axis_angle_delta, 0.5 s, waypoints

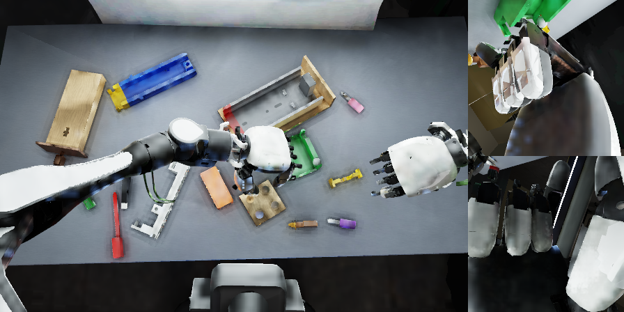R 314 -296 130, -49 -4 -87, 11 -99 -1, 32, tips 39 100 69, 40 44 76, 25 72 4, 39 72 -9, 55 69 -26. L 340 -45 41, -74 -21 -64, 27 -96 1, 32, tips 30 -98 70, 31 -43 70, 17 -69 6, 32 -69 -7, 46 -70 -20. Camera 155 8 867, 29 2 -96, 0 -100 -2

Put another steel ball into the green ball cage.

right position: 0.1 0.0 0.0; rotation: -0.73 -0.64 -0.26 0.4; gripper: 3.9; thumb: 0.0 -0.2 0.0; index: 0.0 0.1 0.0
left position: -0.4 0.2 -1.4; rotation: 0.65 -0.75 -0.07 0.7; gripper: 3.7; thumb: 0.0 0.1 0.0; index: 0.0 0.0 0.0
